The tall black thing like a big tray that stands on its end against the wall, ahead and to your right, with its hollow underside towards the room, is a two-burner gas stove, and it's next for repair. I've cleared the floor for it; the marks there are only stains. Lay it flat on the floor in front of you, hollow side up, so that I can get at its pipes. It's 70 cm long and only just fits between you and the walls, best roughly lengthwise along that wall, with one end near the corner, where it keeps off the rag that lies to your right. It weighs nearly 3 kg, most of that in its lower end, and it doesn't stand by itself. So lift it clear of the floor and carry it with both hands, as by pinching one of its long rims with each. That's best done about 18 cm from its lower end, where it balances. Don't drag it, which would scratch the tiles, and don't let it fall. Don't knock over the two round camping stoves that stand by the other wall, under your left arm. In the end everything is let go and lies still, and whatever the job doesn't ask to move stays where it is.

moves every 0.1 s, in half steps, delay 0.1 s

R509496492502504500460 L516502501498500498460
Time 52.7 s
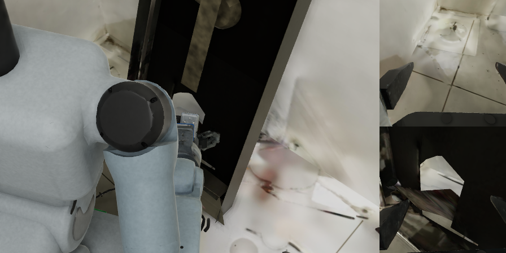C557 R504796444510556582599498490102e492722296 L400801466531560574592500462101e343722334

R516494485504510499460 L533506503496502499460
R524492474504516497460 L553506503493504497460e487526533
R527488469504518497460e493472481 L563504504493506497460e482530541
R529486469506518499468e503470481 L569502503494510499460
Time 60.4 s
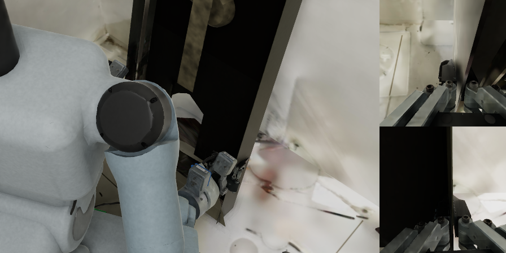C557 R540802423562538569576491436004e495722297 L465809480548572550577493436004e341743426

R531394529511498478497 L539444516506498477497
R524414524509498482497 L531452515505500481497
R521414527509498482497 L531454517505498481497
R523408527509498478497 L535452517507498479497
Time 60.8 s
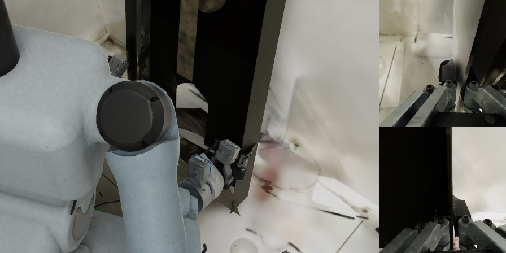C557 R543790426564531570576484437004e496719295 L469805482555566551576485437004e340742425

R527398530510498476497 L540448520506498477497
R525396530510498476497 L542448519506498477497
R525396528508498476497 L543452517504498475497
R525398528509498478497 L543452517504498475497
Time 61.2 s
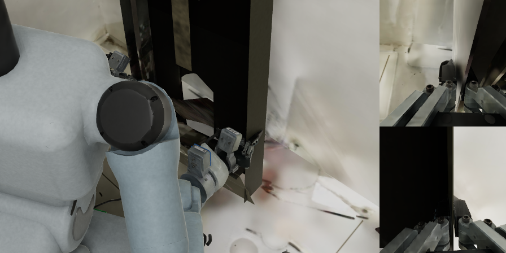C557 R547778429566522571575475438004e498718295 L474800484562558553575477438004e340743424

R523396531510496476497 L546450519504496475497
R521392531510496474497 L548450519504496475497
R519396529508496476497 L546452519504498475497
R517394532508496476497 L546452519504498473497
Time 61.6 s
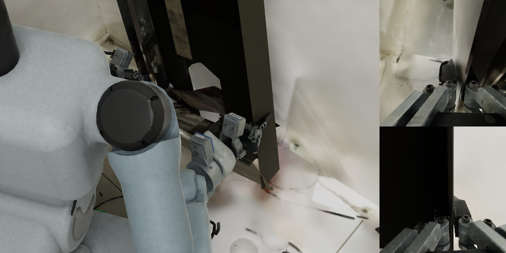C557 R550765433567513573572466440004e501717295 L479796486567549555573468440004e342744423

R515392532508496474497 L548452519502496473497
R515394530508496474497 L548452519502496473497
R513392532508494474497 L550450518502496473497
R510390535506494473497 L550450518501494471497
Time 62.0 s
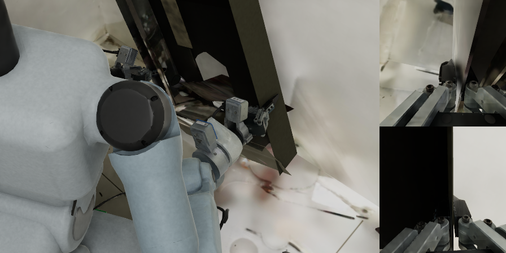C557 R553752437566505575569456442004e505716295 L486794488572541556569458442004e346747422

R507392533506494473497e517502507 L548452519501496471497e535522480
R504392534506494473497e517502507 L549454516499496472497e537522480
R504392534504494473497 L551454516499494470497
R502394534504494473497 L549452514499494472497
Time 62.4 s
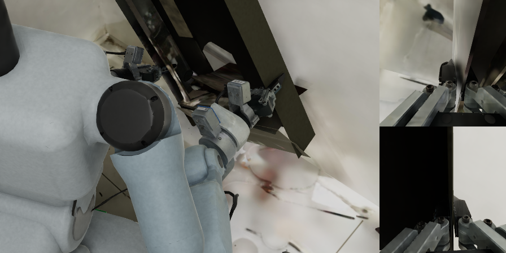C557 R555739442564497577563444446004e509715296 L493791489576531558564446445004e352750418

R494392537501492471497 L549454512497494470497
R490392540499490470497 L552458510495494468497
R490400536502492473497 L546460509495494472497
R484404539498492474497 L545464503493492473497
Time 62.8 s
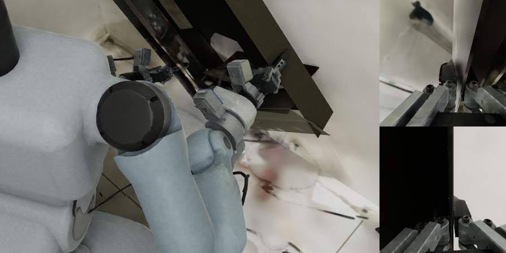C557 R555728447560493580556433452004e515714298 L500791490577524559558435451004e358753416

R479404546493490471497 L546470496489492467497
R481418532498492478497 L536470498494494475497
R477430530497492480497 L528472495492494479497
R474438537491494479497 L526480488486494478497e525506492
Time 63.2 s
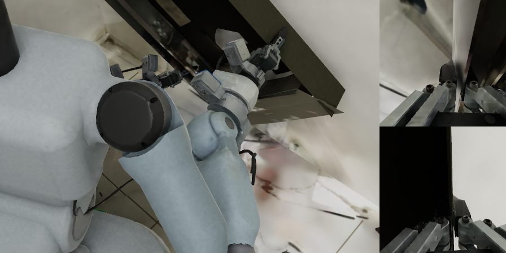C557 R553718454555493583548421462004e524712302 L507792487577518561549422461004e366756411

R465438544489492480497e544504535 L524490476482494477497e520506489
R466444540489492482497e538508536 L521486478487494480497
R476454524496494487497 L516478489493496485497
R480458515503496491497 L512474496498498488497
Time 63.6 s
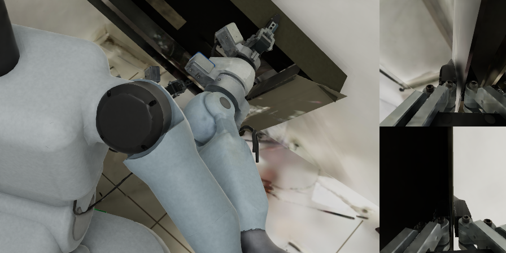C557 R549715461551500586541412475004e532712308 L509797481577520561543414474004e369757408

R482460513503496493497 L509470503498498490497e500498512
R482460515503496491497 L508470501498498490497e499498516
R484460513503496491497e495520509 L508470501501498492497
R482462515503496493497e489524510 L508470501501498492497
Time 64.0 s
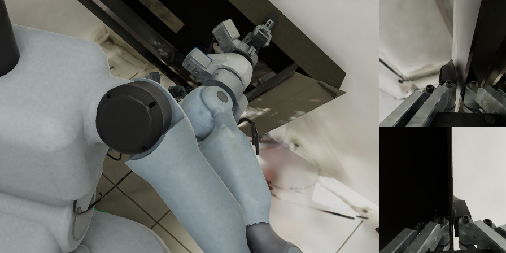C557 R548716463551503586540410480004e534713310 L509799479577521561541411479004e368757408

R484462513503498493497 L510472496499498492497
R486462510505496493496 L510470498499498492497
R487460508507496495496e472532505 L510468500501498492497e499498516
R486460510505496493497 L510468500498498490497e497496521
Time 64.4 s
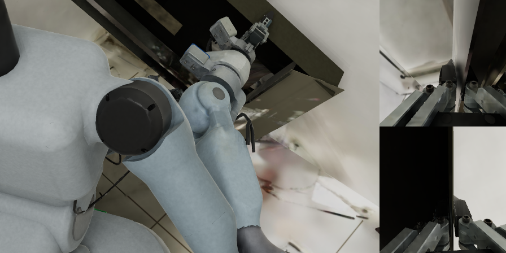C557 R547717464550506586539409484005e529719311 L508801477576523561541410483004e368757407

R487462510505498495497 L511468502501500492497
R486460510505498495497e465540512 L509466505503500491497
R486460510505498495497e461542510 L509466505501500492497
R487460508507498495497 L509466505503500493497
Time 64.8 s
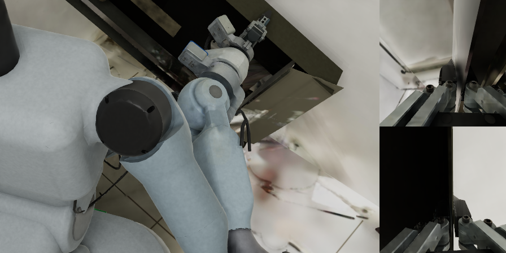C557 R546718466550509586539409487004e524725312 L508803475576524560540410486004e367757409

R491458506509498494497 L511464506505498493497
R492458503509498494497 L511462508505498493497
R492458503509498492497 L513462508505500493497e504498510
R492458503509496492497 L513462508505500493497
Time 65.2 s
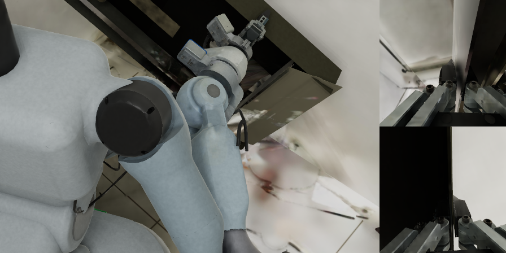C557 R545718466550510586539409487004e522727313 L507803475576525560540409487004e367757409

R492458503509496494497 L514462510505500493497
R494466501507498495497 L511468508505500493497
R498480500 L511480502
R500488500 L508488497
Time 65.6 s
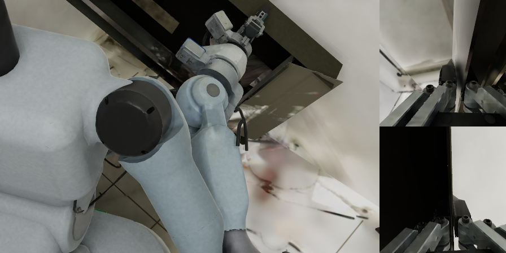C557 R544714466549506587538409485004e522727313 L508800476576522561538409485004e367756409

R502494500 L507492495
R502496500 L505494495
R502496500 L505494495
L505496495
L503496495
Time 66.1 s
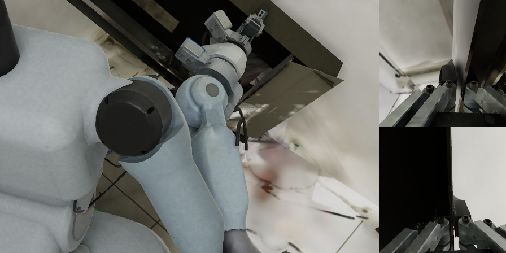C557 R544713466549505587537408485004e522727313 L508799477576521561538409485004e367756410

L503496495
R499502504498500498497 L503500491498502498497
R497504507496500499497 L500506486494500499497
R493510509492500499497e464540518 L496512478492500499497
R493516509490500502497e453548522 L494516475490500500497
R490522514488500502497 L491520471488500500497e486498498
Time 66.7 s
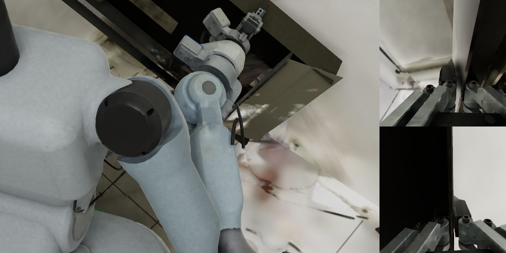C557 R543714468549508587536407489004e519732316 L508800474576523561537408488004e367757409

R486524516486500502497 L487522468486500500497e482498499
R486528516486500502497e461546537 L484524466486500500497
R488530514487500504497 L484524466486500500497
R486536516485500505497 L482528464484502503497
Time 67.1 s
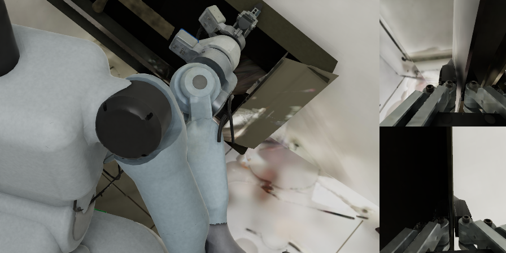C557 R541717470549515586535407496005e513739321 L507804470576528559537407496004e365756408

R486538516485500505497e470536541 L480528463482502503497
R485544517483500505497e467536544 L475530460482500503497
R483548519481498505497 L474532454480500503497
R481558521479500508497 L470536450478500504497
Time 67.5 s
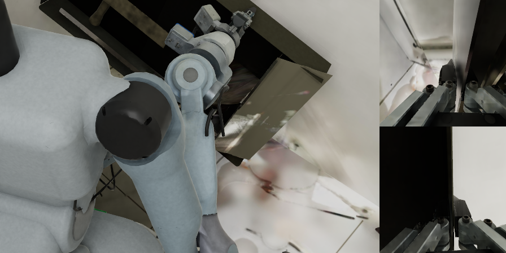C557 R538724473548526584537407508004e507747331 L503810462575536555538408508004e361756404

R481562521477500508497e475530555 L467538449476502504497
R481570521475500508497e471530557 L462540443475502506497
R481576521475500508497 L460538442473502508497
R484554515483500507497 L471526460483500505497
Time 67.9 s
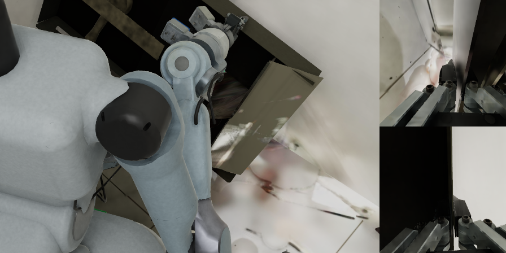C557 R535734476547539579540411521004e505751340 L497816453575545549541411520004e356755401

R486556512483500507497e462520539 L473524462483500505497
R484566515479502509497e445524550 L468528453479502506497
R484576515478502512496 L465532449477502508497
R482576515477500510497 L464528453477500508497
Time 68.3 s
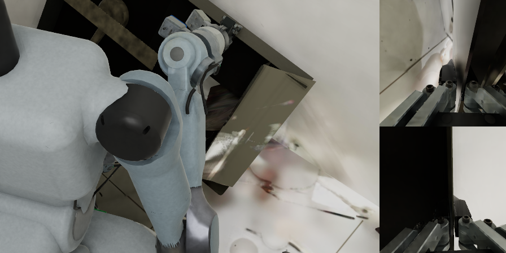C557 R533746479545553572543417534004e499755349 L491822444572556541545417534004e351754398

R484576513477500510497e462514543 L466526451475500508497
R484580511477502510497e452514542 L464526451477502508497
R483582509478502512497 L464526453477502508497
R484584511476500512497 L464524455477502508497
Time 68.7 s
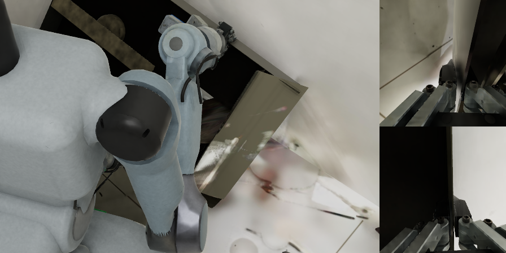C557 R531760481542565563548425546005e494757357 L485827435569565532549426546004e348752396

R483580509477500510497 L467520457477502508497
R483580507477500510497e487504533 L469518457477500510497e487494480
R483584505478500512497e487504533 L471518456477500510497e491496479
R485582505478500512497 L473516458477500508497
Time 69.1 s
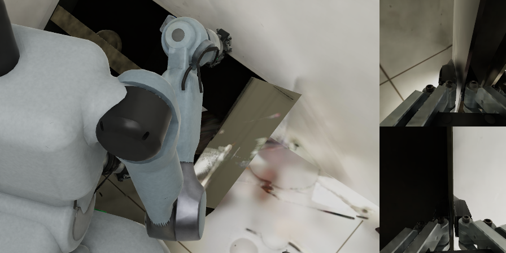C557 R528774483538576553551435556005e493758364 L479831428565573522553436556004e345751394

R484584503478502512497 L473514460477502508497
R482584503478500512497 L471514460477502510497
R482582501478500512497 L473512462477500510497
R484584499478500512497 L475510461477500510497
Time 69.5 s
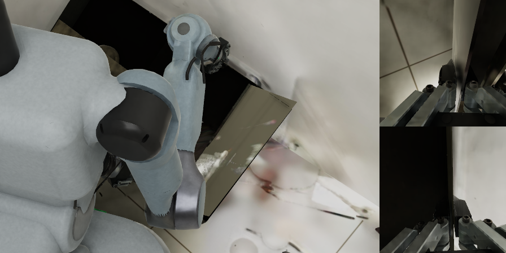C557 R527788484533585541555447564005e493758370 L475834421560579511556448564004e344751393

R481586497478500512496 L476510465477500510497
R483576497480500511496 L479510469479500508497
R485576494480500511496 L483506470479500508497
R485580496478498514496e521494531 L483506470479500509497
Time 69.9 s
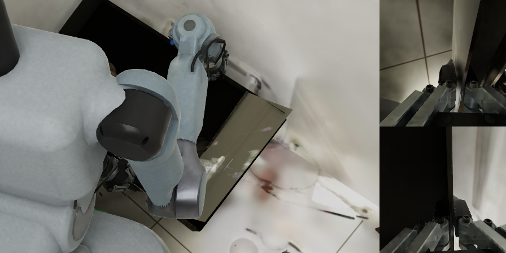C557 R526802484528591530558459570005e494757376 L471836416555583501558460571004e345751393

R487570492482500511496e523494527 L485504472481500509497e509504492
R488570490479500509497 L488502474481500509497e513506492
R488578490478500512497 L487502472477498510497
R488564490482500511496 L490502477483500507497
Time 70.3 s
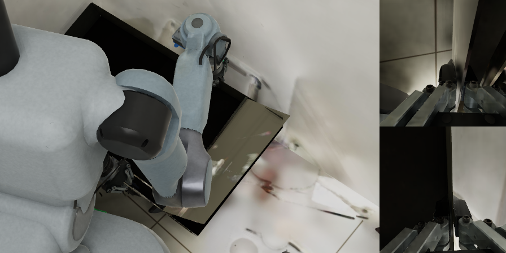C557 R525814484522596520559471575005e497756381 L469836412550586492560472575004e347752393

R490564487484500511497e520490525 L492504479483500509497
R488570488482498511497e528488532 L492502479480498511497
R491556485483500509497 L493502481483500507497
R491552485483500509496 L493502483485500507497
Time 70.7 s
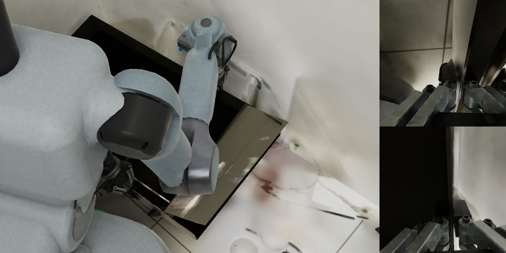C557 R524825484516598511560482578005e500754387 L469836409546588484560483578004e350753394

R490552487486500510496 L494502487485500509497
R490550486485500509497 L497500484485500509497
R491544485487500508497e526488520 L497500484487500506497
R490538486487500508497e529486517 L496502487489500506497
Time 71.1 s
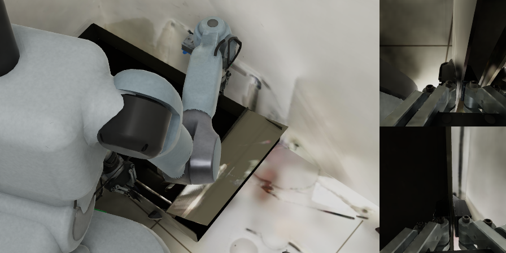C557 R524832484511599504560490580004e501753392 L469836408542588479560491579004e354755395

R493534483489500506497 L496500488489500506497
R493530483491500506497 L498500486489500506497
R491522483492500503497 L494502487492500503497
R489522484490502504497 L494504489492500503497
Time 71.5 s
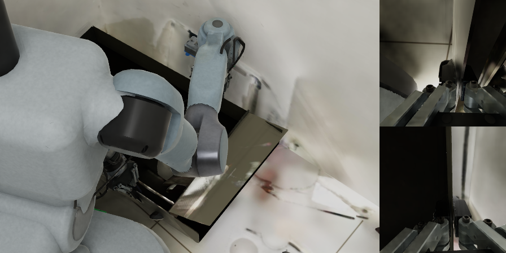C557 R525836484509600501559494581005e505751395 L470836408540589476560495580004e356755397

R489524484491502506497e520490509 L494504489492500503497e501500516
R491526483491500506497e524490508 L494504489490500504497e501500520
R495524481492500503497 L494504489492502503497
R491520481492502503497 L490506489494502503497
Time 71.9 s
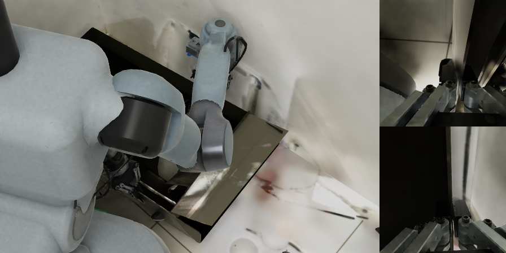C557 R525839485507600499559497581004e507749397 L471836408539588474559497581004e357756399

R491516481492502503497 L490504487494502503497
R489512482494502503497 L490502487494502503497
R489510482 L490502487494502503497
R489510482 L490502487
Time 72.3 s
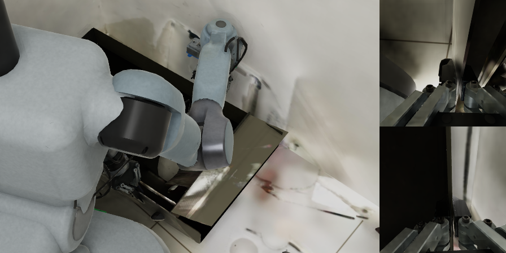C557 R525840484507600499559497581004e508749398 L471836408538589474559498581004e357756399

R489510484494502503497 L492502489
R490508487 L494502491
R490504491 L495504497
R491500495 L498502498
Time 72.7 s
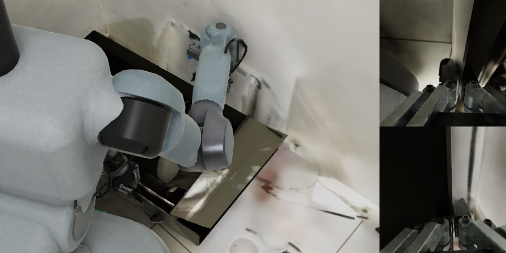C557 R525841483507600497559499580004e508749398 L470836407538588472560500580004e357756399

R491500497
R491500497
R491500497
R491506497 L498508500
R491512497 L498514500
R491516497 L498516498
R492516499 L498514498
